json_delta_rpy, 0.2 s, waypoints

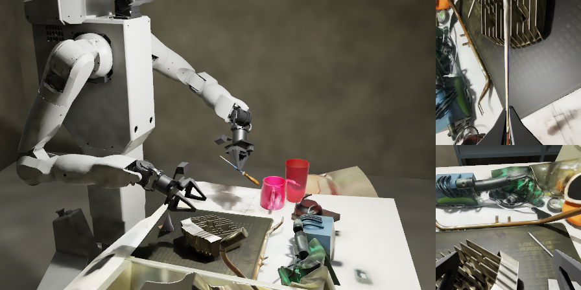R 447 -247 199, 93 0 -36, 0 -100 1, 89. L 486 70 204, 17 -65 -74, -77 38 -52, 3. Camera 997 -1600 931, -31 88 -34, 94 34 0

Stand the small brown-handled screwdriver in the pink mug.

{"right": {"position": {"x": 1.6, "y": 1.0, "z": 1.8}}, "left": {"position": {"x": 23.9, "y": 31.2, "z": 24.8}, "rotation": {"roll": -10.6, "pitch": 9.3, "yaw": 12.8}, "grip": 0.00}}
